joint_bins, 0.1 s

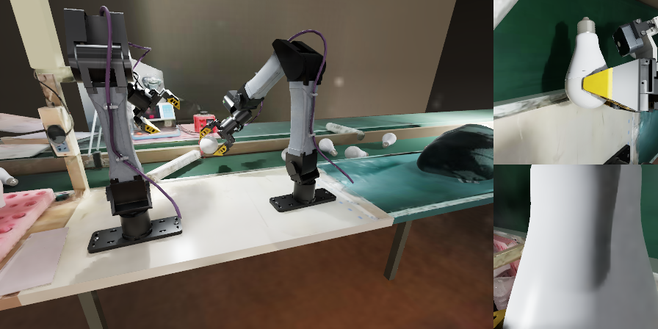R joints 17 94 57 -25 -43 49, 314 -13 109, 14 75 -64, -27 -60 -76, 66. L joints 2 85 76 -62 45 -10, 312 124 219, 26 -70 -67, -4 -70 71, 93. Camera -526 150 366, 87 -33 -37, -35 -94 0

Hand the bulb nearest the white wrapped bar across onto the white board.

127 123 121 138 119 126 168 128 133 123 137 141 126 255
